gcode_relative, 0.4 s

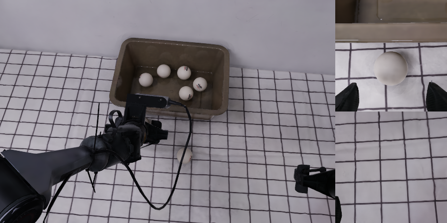R 274 -293 144, 49 1 -87, 1 -100 0, 100. L 386 115 70, 59 1 -81, 0 -100 -1, 57. Camera 2 8 815, 50 5 -86, 11 -99 0

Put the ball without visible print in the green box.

T1 G91 G1 X0.0 Y0.0 Z0.0 A0.0 B0.0 C0.0 S100.3
T2 G91 G1 X7.8 Y1.1 Z-8.9 A-0.1 B-0.1 C0.0 S58.4
